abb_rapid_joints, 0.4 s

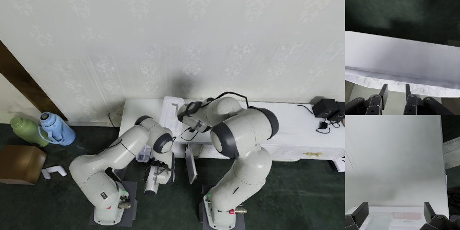R joints 33 8 -9 -150 50 168 77, 449 -141 412, 17 21 -96, -97 20 -12, 88. L joints -42 76 -10 -127 138 99 -18, 325 86 87, 85 -2 -53, -6 99 -13, 32. Camera -177 -12 1565, 51 0 -86, 4 -100 3
T_ROB_R: MoveAbsJ [32.5,8.4,-8.5,-149.6,49.6,168.3,77.5], vmax, fine, tool0;
T_ROB_R: g_MoveTo 87.8;
T_ROB_L: MoveAbsJ [-42.4,76.5,-9.6,-126.6,138.0,98.5,-18.0], vmax, fine, tool0;
T_ROB_L: g_MoveTo 32.1;

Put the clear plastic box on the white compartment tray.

T_ROB_L: MoveAbsJ [-41.5,81.1,-15.7,-130.8,133.8,74.6,-53.0], vmax, fine, tool0;
T_ROB_L: g_MoveTo 86.2;
